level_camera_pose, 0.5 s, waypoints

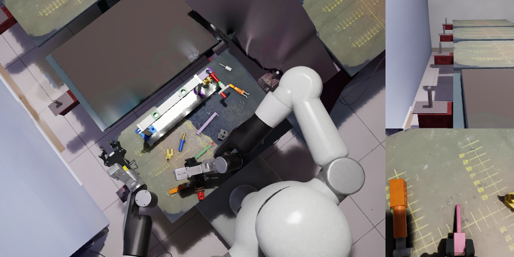R -29 1313 -63, -61 78 -13, -22 0 98, 11. L -318 1203 29, -63 27 73, 76 0 65, 28. Camera 1302, 0 100 8, 100 0 0
R493828234439578487478500598011 L420801257437527573576500565028

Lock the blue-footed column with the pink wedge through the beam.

R492819240433574492478491597000 L439801255445517582583498556027
